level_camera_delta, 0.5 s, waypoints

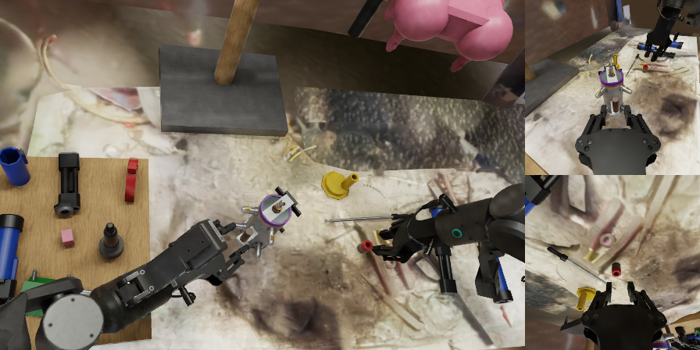R 412 640 240, -23 96 14, -53 -1 -85, 29. L 133 604 208, 77 29 57, 58 7 -82, 32. Camera 707, 25 85 46, 96 -28 0

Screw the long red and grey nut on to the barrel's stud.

R500500500500500500501 L495535487498486492501
